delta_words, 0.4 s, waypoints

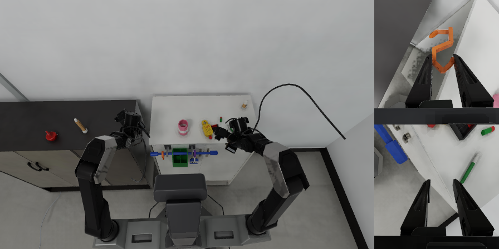R 207 879 441, -17 87 47, 45 -35 82, 34. L -248 896 540, -2 69 73, 81 -41 41, 28. Camera 958, 1 86 52, 100 -1 0

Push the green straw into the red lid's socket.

R right 50 down 5 away 52 tipnear 8 cw 22 tipleft 16 open 2 L right 88 up 5 near 63 tipnear 9 ccw 3 tipright 19 close 28
